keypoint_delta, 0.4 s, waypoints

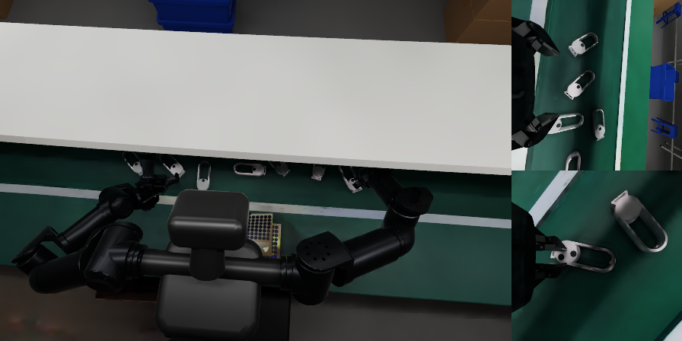R 417 1276 343, -1 100 0, 81 0 58, 25. L -388 1178 355, -1 82 58, 100 0 1, 106. Camera 1311, -2 95 30, 100 2 0

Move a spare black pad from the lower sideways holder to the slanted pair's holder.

R500499500513501509485501489 L500500500505500500496500499
